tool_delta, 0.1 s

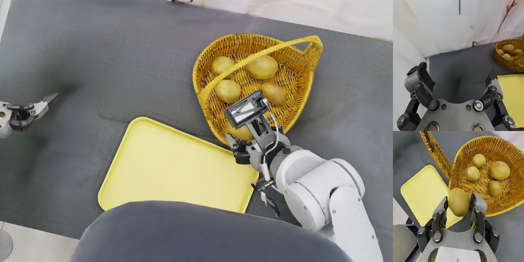R 86 902 152, -44 73 52, 83 13 54, 51. L -299 804 233, 44 28 85, 89 0 -46, 121. Camera 1034, 0 99 17, 100 0 0

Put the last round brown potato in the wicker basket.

R496533514496495503459
